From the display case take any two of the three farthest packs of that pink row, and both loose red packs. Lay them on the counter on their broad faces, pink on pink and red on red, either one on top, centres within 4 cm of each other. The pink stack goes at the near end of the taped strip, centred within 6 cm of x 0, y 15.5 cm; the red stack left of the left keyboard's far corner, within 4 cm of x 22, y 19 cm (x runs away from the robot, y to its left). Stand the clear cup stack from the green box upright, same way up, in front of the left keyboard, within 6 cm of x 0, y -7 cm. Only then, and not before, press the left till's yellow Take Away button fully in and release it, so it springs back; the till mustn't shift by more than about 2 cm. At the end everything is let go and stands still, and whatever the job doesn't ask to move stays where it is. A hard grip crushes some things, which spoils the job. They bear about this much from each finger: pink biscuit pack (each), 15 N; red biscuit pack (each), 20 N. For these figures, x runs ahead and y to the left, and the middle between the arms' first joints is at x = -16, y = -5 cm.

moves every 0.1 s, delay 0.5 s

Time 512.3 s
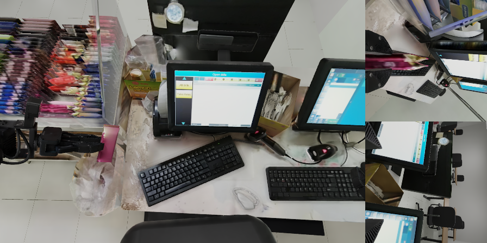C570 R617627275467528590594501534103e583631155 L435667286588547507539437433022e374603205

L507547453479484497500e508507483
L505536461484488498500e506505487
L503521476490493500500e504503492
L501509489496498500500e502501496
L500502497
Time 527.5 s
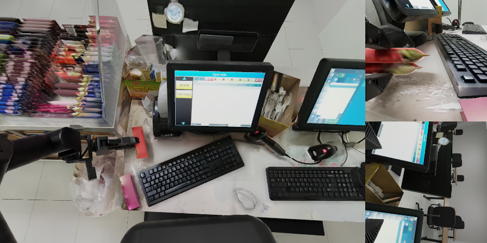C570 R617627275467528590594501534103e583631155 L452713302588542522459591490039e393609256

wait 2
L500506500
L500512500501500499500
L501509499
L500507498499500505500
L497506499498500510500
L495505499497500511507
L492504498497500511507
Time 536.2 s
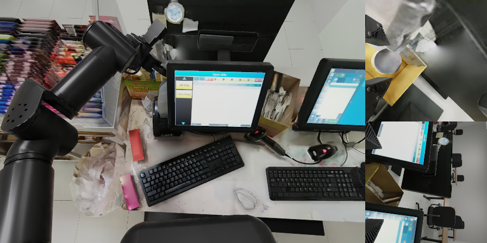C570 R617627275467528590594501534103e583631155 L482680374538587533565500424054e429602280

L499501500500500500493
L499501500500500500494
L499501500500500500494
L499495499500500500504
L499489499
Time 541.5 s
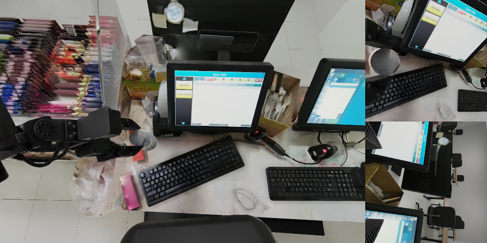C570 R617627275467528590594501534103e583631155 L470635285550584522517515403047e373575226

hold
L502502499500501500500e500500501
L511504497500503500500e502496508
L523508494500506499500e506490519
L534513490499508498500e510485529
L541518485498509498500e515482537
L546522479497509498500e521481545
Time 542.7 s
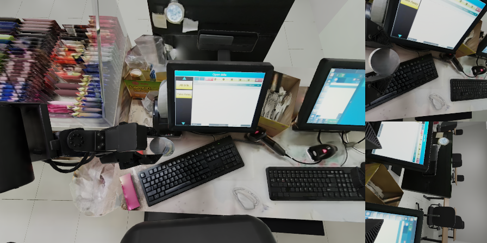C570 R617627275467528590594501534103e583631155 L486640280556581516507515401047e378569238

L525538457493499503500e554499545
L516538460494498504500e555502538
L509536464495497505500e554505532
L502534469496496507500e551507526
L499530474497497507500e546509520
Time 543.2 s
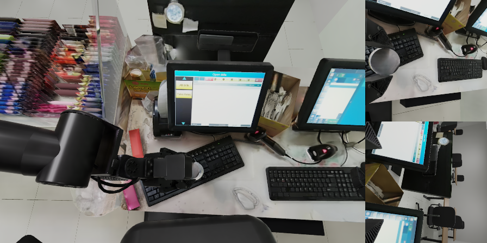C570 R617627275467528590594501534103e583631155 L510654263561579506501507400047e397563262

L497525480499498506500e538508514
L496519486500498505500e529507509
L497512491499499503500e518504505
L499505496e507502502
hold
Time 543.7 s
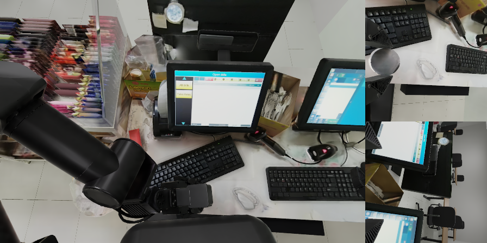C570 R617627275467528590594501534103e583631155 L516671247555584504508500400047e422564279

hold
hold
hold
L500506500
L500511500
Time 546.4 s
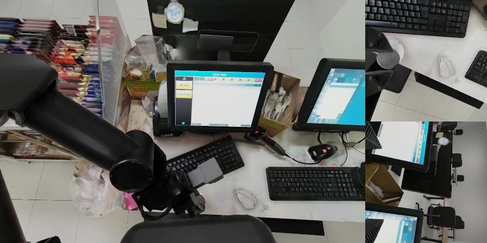C570 R617627275467528590594501534103e583631155 L514672244537592488538473412028e426565280

L500500500500500500494
hold
hold
hold
hold
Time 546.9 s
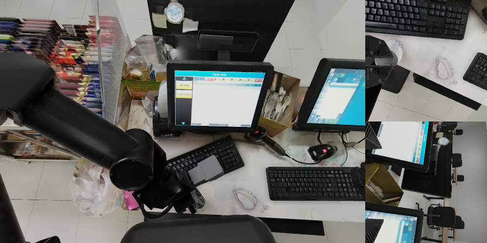C570 R617627275467528590594501534103e583631155 L514672245538592488539473412009e425564280

L502501518503496499500e498498499
L505502566511484497500e491493495
L499498625520471495500e483488491
L481486662526464493500e477484486
L480487604517478496500e485489491
L467479598517479497500e485490490
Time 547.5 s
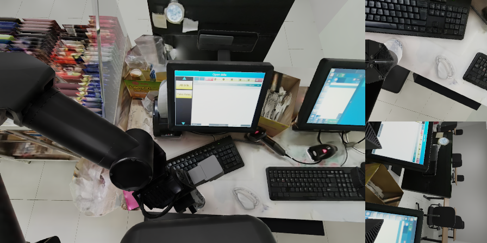C570 R617627275467528590594501534103e583631155 L514672245538592489539473412001e425564280

L458469610520476495500e484490489
L458470593517479497500e486491490
L479487536507492499500e494496495
L495497508
hold
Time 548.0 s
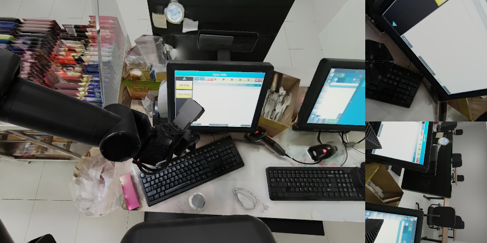C570 R617627275467528590594501534103e583631155 L512669296542585531570491429001e418559276

hold
hold
L501500502
L501501503
L502502502
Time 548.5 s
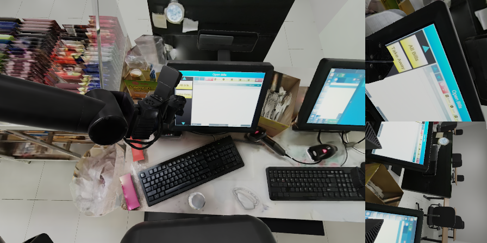C570 R617627275467528590594501534103e583631155 L500659327535574557585500447001e414556273

L502503501
L503502502
L503502502
L503503502
L503503501
L502503502
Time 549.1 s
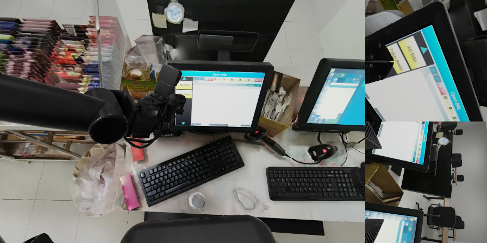C570 R617627275467528590594501534103e583631155 L500660328535574557585500448001e414556273

L502503502
L501503502
L501503501
L501504501
L501504501
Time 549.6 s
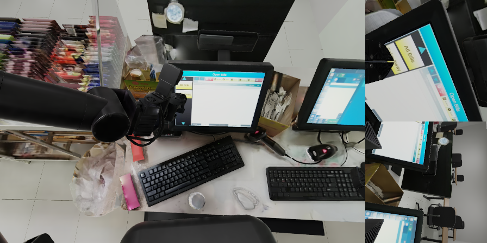C570 R617627275467528590594501534103e583631155 L501660330535574557585500448001e415557274

L500500500
L500500500500500500505
L500500500500500500505
hold
L500493493
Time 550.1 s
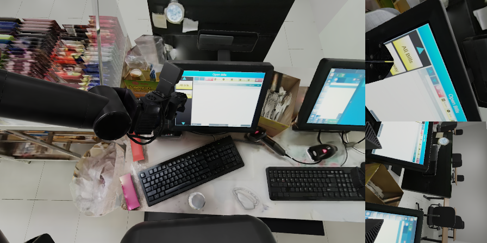C570 R617627275467528590594501534103e583631155 L501661331536574557585500447001e416557274

L500486486
L499474476500500500518
L499466469500500500518
L500460467501500500540
L500459467501500500534
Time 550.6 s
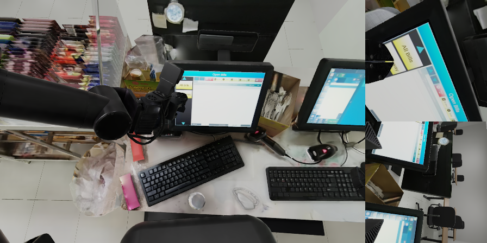C570 R617627275467528590594501534103e583631155 L501661330536574557585500447001e415557274

L500468475501501499540
L500477484501501499529
L498489492500500500519
L500495497501500501508
hold
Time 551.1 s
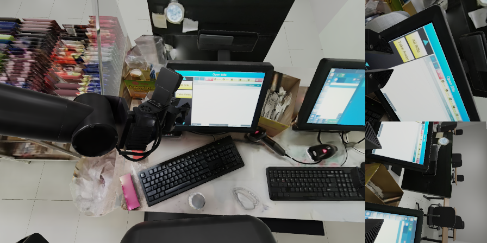C570 R617627275467528590594501534103e583631155 L501649318535574557585500448025e410550268

hold
hold
hold
hold
hold
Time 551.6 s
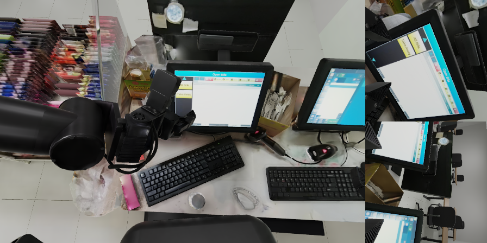C570 R617627275467528590594501534103e583631155 L500639311536574557585500447069e405545262

hold
hold
hold
hold
hold
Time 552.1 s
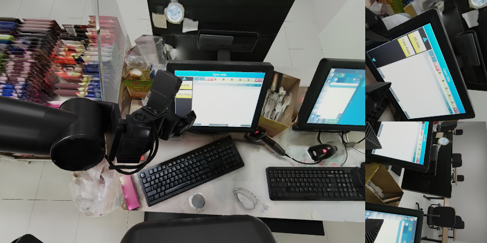C570 R617627275467528590594501534103e583631155 L500639310536574557585500447069e406545262

hold
hold
hold
hold
hold
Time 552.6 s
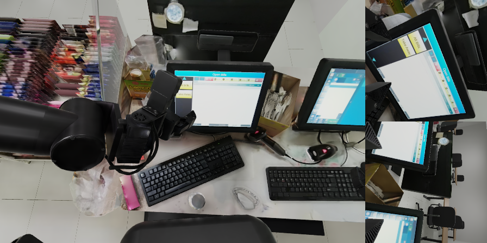C570 R617627275467528590594501534103e583631155 L500639310536574557585500447069e406545262

done
